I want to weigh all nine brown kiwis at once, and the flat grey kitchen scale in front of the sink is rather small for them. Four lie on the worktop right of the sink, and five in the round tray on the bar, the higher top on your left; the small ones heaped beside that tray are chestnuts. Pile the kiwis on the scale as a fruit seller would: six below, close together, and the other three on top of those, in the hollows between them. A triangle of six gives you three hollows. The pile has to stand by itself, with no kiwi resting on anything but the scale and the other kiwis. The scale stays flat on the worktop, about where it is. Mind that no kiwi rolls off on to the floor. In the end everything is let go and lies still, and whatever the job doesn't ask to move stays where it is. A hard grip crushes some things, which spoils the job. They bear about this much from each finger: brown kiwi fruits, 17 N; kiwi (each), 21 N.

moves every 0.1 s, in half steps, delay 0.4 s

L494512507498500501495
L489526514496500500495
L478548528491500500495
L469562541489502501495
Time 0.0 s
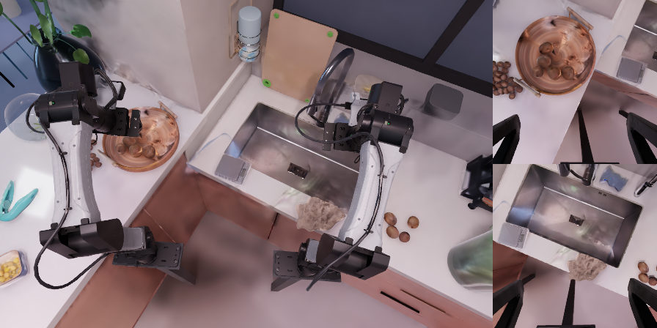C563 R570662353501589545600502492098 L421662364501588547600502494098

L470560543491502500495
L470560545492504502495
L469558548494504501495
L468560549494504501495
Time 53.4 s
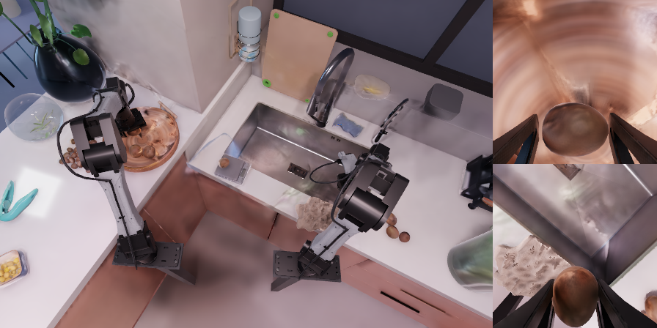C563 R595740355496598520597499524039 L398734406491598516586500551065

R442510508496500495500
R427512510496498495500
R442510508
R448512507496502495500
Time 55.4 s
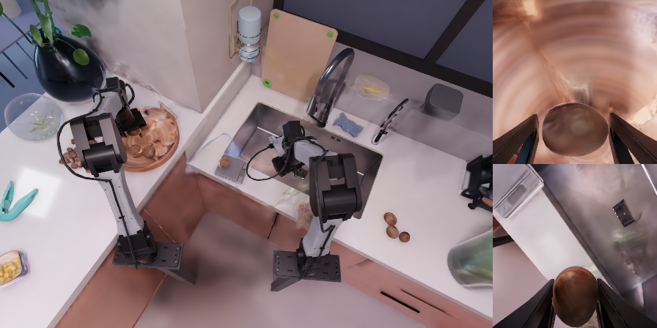C563 R539738370490598519588500547039 L398734406491598516586500551065

R450524511491500491500
R437524521493498490500
R451524512494498492500
R451530510494498492500
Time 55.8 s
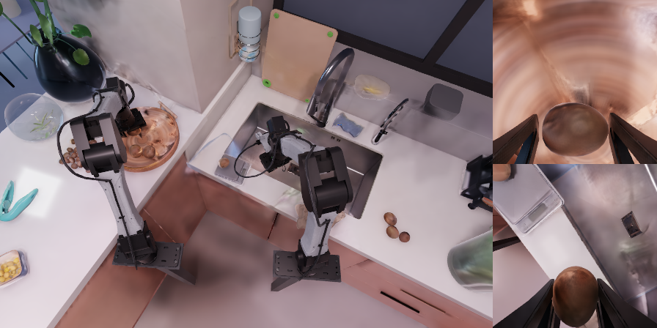C563 R528737374488598519586501551039 L398734406491598516586500551065

R451534510491498491500
R438538518493498490500
R452534512494498492500
R457546507494498492500
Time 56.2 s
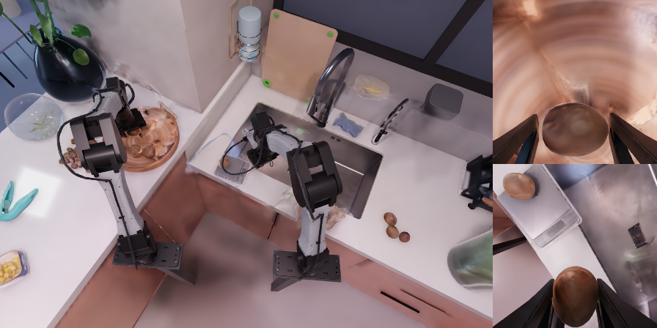C563 R517737377487598518584501554039 L398734406491598516586500551065

R469556506493498490500
R468562511493498490500
R470562507496498491500
R475552503496498491500
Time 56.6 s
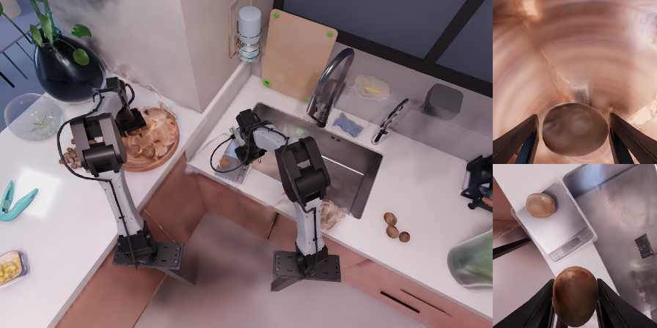C563 R506738380486598517582501558039 L398734406491598516586500551065

R486548504498498492500
R493548508498500492500
R498550505498500492500
R498550505498500492500
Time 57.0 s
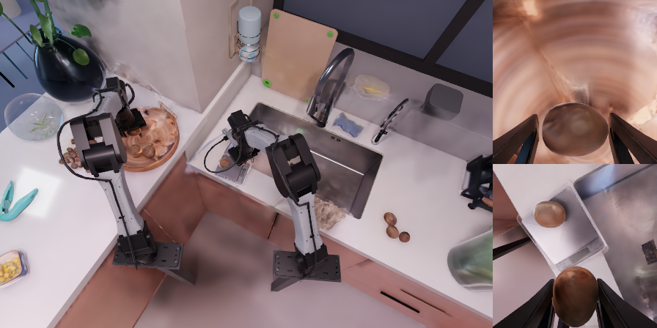C563 R500743382487598515580502560039 L398734406491598516586500551065

R496548506501500493500
R494548507501500493500
R495546509502500495500
R499542507501500493500
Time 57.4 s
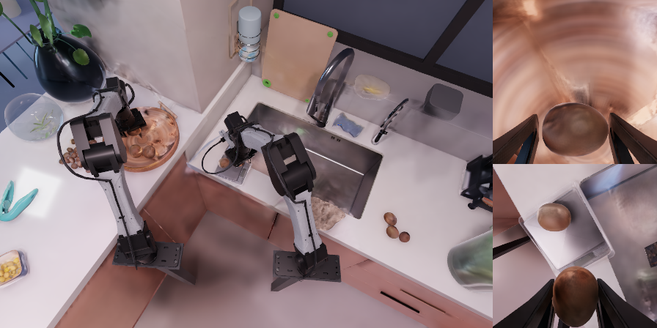C563 R498746382487598514579502561039 L398734406491598516586500551065

R501538506501500493500
R503532505501500493500
R503532505501500493500
R504532503501500493500
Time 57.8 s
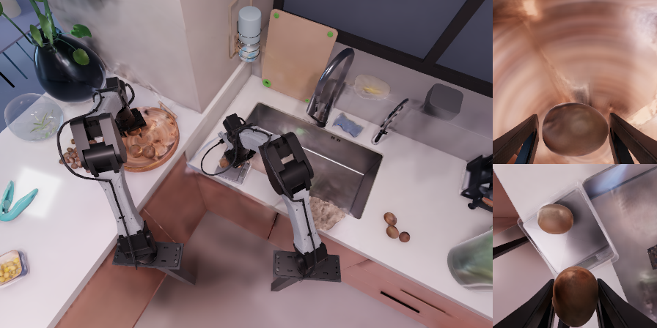C563 R497748382487598513579502562039 L398734406491598516586500551065

R504532503501500493500
R504528503499500494500
R504518503
R502506504
R501498502
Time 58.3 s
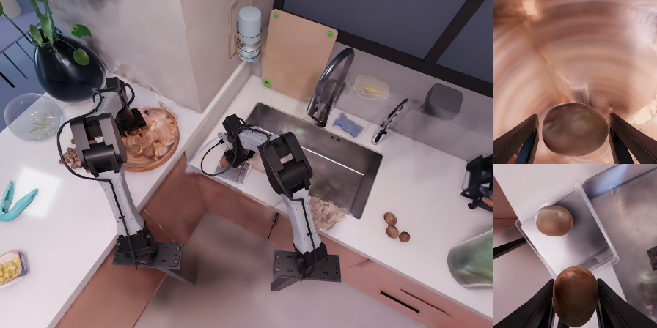C563 R497750383488598514579501562039 L398734406491598516586500551065

R501496502
hold
hold
hold
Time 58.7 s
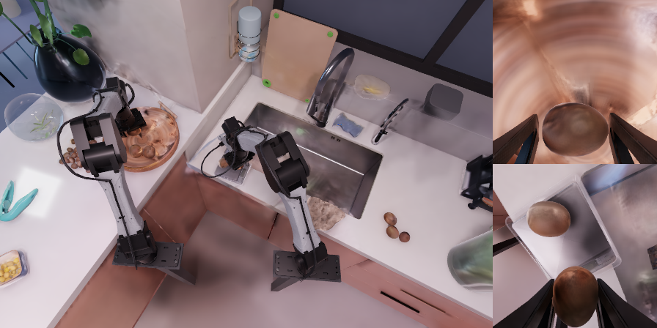C563 R498753383490599513579500562039 L398734406491598516586500551065

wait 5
R495510503
R490522507
R485536510
R482550509
R487548502
R491542500
R492534502
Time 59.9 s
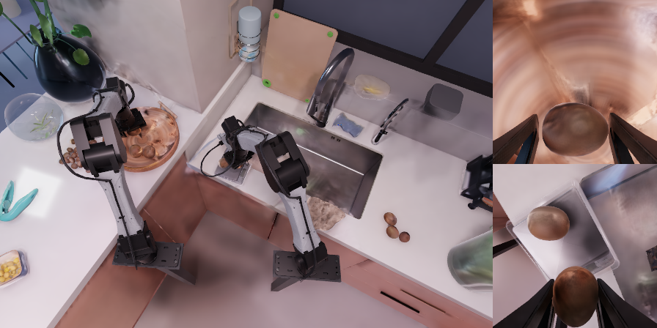C563 R497753384490598514579499562039 L398734406491598516586500551065

R492530506
R493532503
R496534500
R495534498
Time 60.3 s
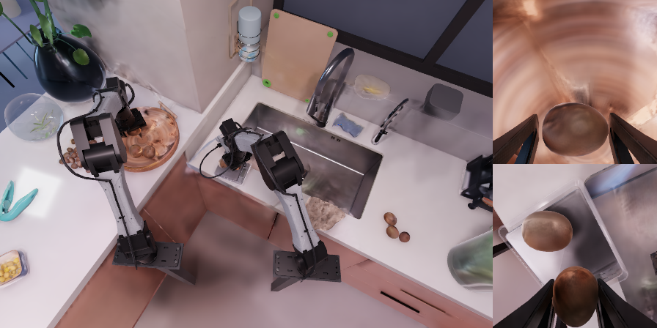C563 R495758385490599513578500562039 L398734406491598516586500551065

R496530497
R496528500
R497526499
R497524499
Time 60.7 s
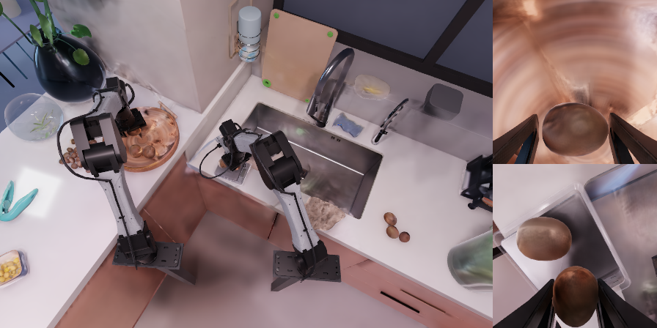C563 R495761386490599514578499562039 L398734406491598516586500551065

R498522496
R498518496
R498518496
R498518496
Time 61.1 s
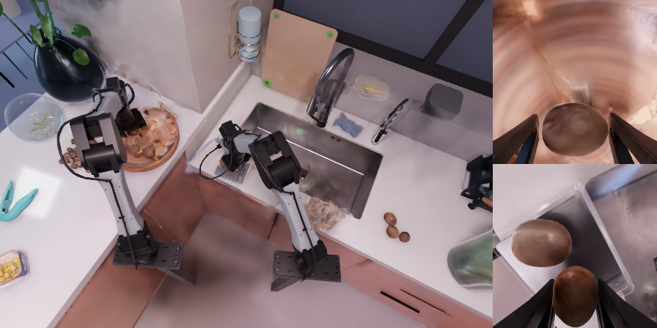C563 R494763386490598514578499562039 L398734406491598516586500551065

R500516496
R500510496
hold
hold
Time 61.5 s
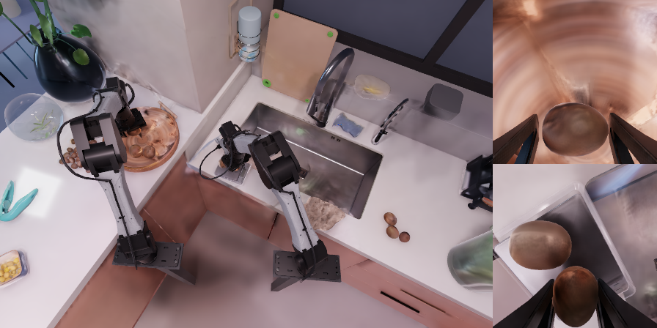C563 R494764386490598514578499562039 L398734406491598516586500551065

hold
hold
hold
R501500497500500500514 L500500500500500500495
